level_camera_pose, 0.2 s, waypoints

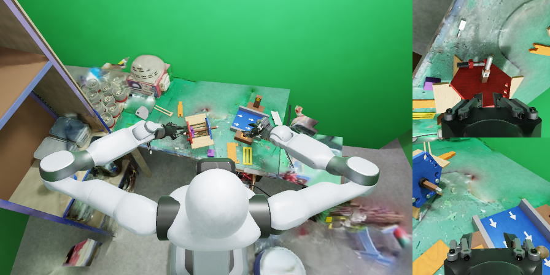R 236 1142 684, -39 71 58, 75 -12 65, 59. L -117 1094 639, 52 72 46, -43 -25 87, 19. Camera 1247, 1 88 48, 100 -1 0
R559785421461571558575488565059 L471774410552572546457475587019

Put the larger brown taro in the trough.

R565788425459572556574490567059 L471774410552572546457475587020
